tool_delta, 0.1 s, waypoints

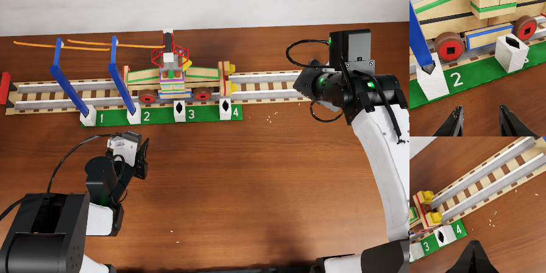R 228 656 391, -9 82 57, 85 35 -38, 0. L -169 828 320, 31 35 89, 95 -1 -33, 30. Camera 899, 0 93 37, 100 0 0

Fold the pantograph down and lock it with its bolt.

R505441511508500509500 L546507527493512503499
